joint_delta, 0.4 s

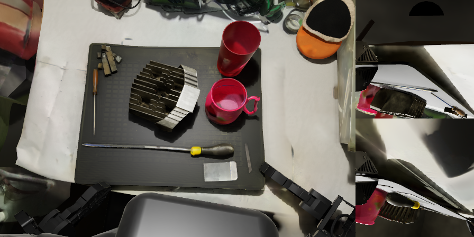R joints -68 -91 142 -115 68 11 -40, 216 -219 29, 49 81 -31, -5 38 92, 11. L joints 95 31 12 -134 112 12 -24, 95 207 37, 73 -51 -45, 55 4 83, 7. Camera 151 21 856, 20 2 -98, 16 -99 1

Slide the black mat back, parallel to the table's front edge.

R506493507494503506495489 L497507504495501502507493
